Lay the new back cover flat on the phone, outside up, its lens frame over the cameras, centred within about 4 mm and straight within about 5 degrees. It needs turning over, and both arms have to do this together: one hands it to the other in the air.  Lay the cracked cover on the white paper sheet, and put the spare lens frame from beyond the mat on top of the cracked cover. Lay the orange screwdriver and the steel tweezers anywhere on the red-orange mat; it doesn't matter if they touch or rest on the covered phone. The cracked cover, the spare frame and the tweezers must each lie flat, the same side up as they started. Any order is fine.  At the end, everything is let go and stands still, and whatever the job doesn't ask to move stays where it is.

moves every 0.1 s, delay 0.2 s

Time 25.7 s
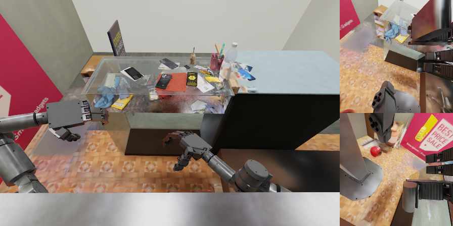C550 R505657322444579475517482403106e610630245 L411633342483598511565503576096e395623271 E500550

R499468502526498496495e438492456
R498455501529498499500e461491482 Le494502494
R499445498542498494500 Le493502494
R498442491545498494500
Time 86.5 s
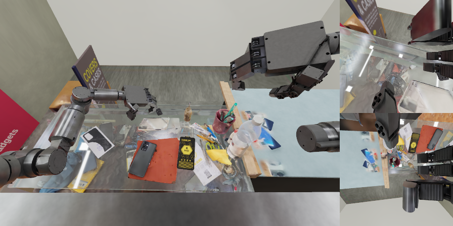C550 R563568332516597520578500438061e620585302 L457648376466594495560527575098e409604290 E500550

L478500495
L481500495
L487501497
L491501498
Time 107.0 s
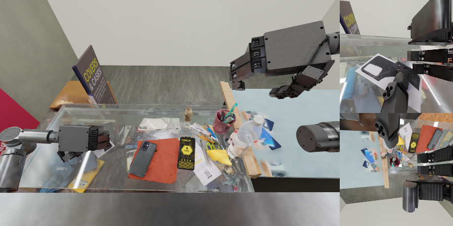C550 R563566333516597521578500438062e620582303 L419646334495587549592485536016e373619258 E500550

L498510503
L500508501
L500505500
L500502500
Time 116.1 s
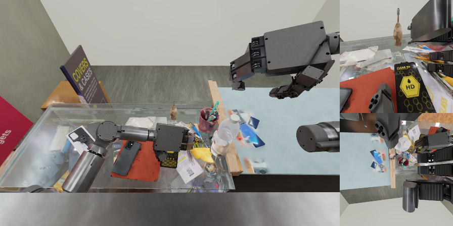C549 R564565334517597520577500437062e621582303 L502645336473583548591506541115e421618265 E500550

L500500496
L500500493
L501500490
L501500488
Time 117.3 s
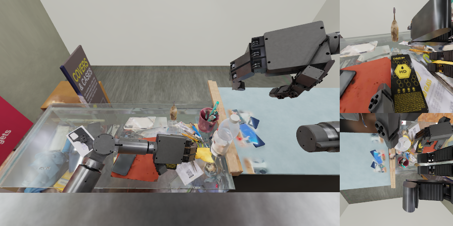C549 R564565334517597520577500437062e621582303 L503645323473583548591506541115e419622255 E500550

L500501495
L500500498
hold
hold
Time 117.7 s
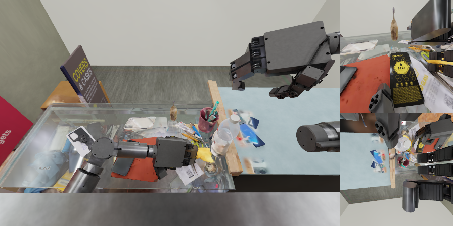C549 R564565334517597520577500437062e621582303 L503645321473583548591506541115e418623253 E500550

hold
L500499500
L500497500
L500496502
L500496505
L499498506
L499499506
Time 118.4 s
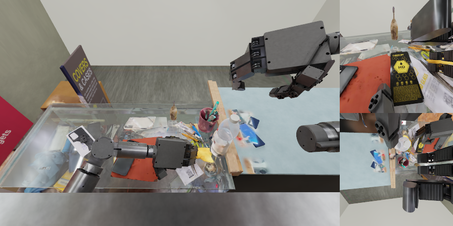C549 R564565334517597520577500437062e621582303 L503645320473584548591506541115e418623253 E500550

L500501504
L500502503
L500502501
L500501500
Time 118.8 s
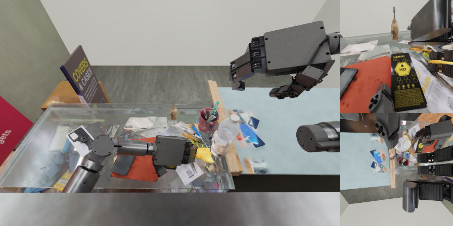C549 R564565334517597520577500437062e621582303 L503645322473584548591506541115e419622255 E500550

L500500499
L500500498
L500500495
L500499492
L501499490
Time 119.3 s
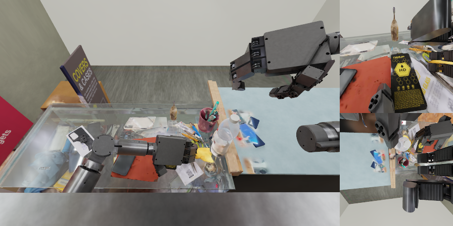C549 R564565334517597520577500437062e621582303 L503645322473584548591506541115e419622255 E500550

L501500489
L501500489
L501500489
L501500488
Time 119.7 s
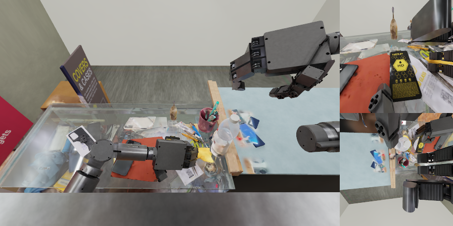C549 R564565334517597520577500437062e621582303 L503645318473584548591506541115e418623251 E500550

L501500488
L501500490
L500500491
L500499494
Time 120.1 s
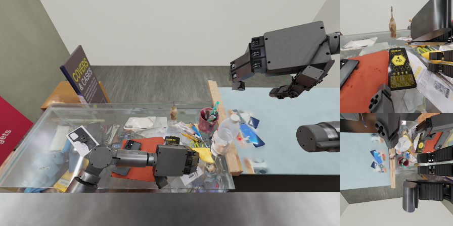C549 R564565334517597520577500437062e621582303 L504645313473584548591506541115e417624248 E500550

L500499496
hold
hold
hold
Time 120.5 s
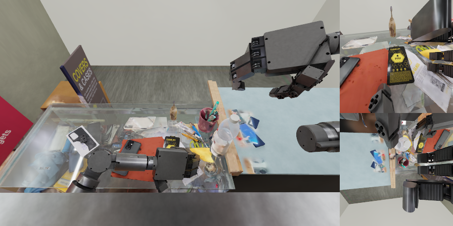C549 R564565334517597520577500437062e621582303 L504645310473584548591506541115e417624246 E500550

hold
L501498501
L500496501
L500495507
L501494512
L500495517
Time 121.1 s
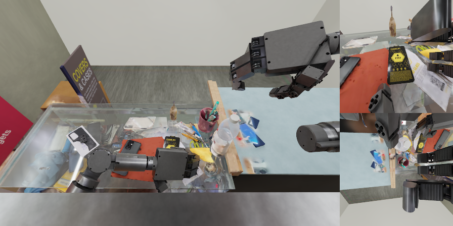C549 R564565334517597520577500437062e621582303 L503645310472584547591507541115e417624246 E500550

L500498521
L501501519
L501503516
L500504509
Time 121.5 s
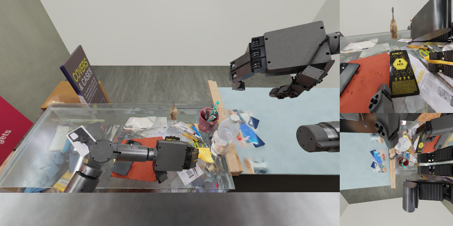C549 R564565334517597520577500437062e621582303 L503644318472584547591507541115e419623252 E500550

L500504503
L500503501
L500502501
L500501498
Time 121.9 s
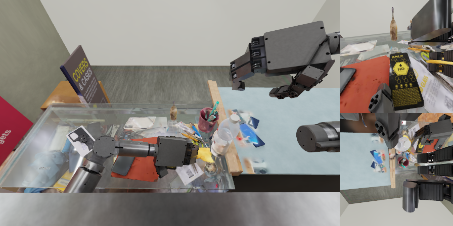C549 R564565334517597520577500437062e621582303 L504645322473583548591506541115e419622254 E500550

L500500496
L501500494
L501500491
L501500487
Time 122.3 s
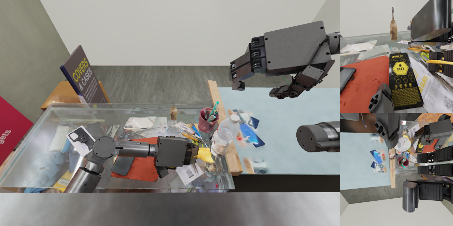C549 R564565334517597520577500437062e621582303 L504645321473583548591506541115e419622253 E500550

L501500486
L502500486
L502500486
L501500487
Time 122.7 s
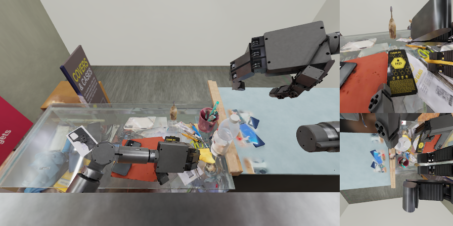C549 R564565334517597520577500437062e621582303 L505645316473584548591506541115e419623250 E500550

L501500489
L501500492
L501500495
hold
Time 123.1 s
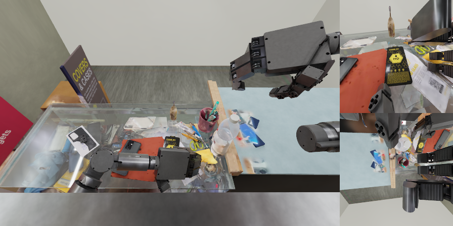C549 R564565334517597520577500437062e621582303 L505645310473584548591506541115e418624246 E500550

hold
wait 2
L500498500
L500496500
L500494498502498501500
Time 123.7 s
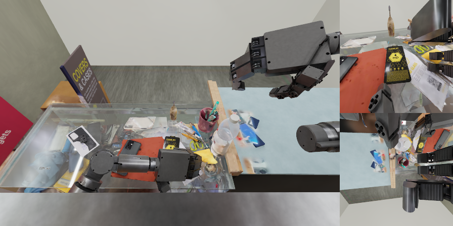C549 R564565334517597520577500437062e621582303 L505645310473584548591506541115e418624245 E500550

L501492497504496502500
L503494494506492502500
L504495492509488503500
L504498490510487504506
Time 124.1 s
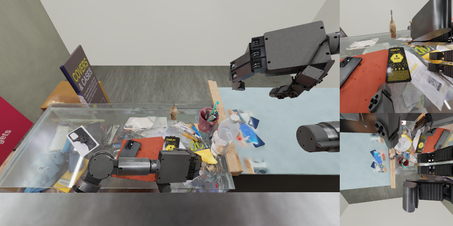C549 R564565334517597520577500437062e621582303 L505643309468581550589507546115e419623241 E500550

L504499490510486504506
L503502492508489503500
L502503494506493502500
L501505497503496501500
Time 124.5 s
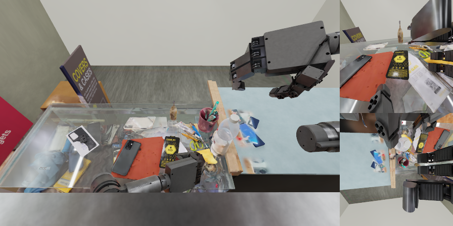C549 R564565334517597520577500437062e621582303 L507643305454571554578503563120e423621225 E500550

L501505499
L500503500
L500502500
L500501498
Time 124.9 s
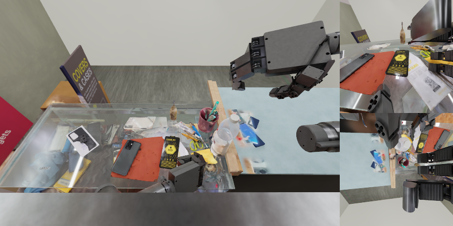C549 R564565334517597520577500437062e621582303 L508644304451568554574501567120e424619219 E500550

L499500497
L498500494
L498500491
L497500489
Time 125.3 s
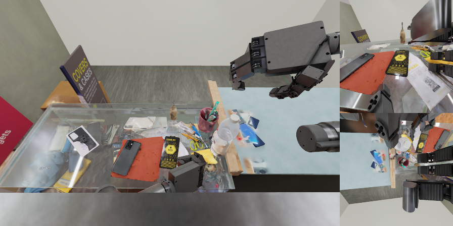C549 R564565334517597520577500437062e621582303 L508644303451568554574500567120e424619219 E500550

L497499488
L499500492e501496490
L500500498
hold
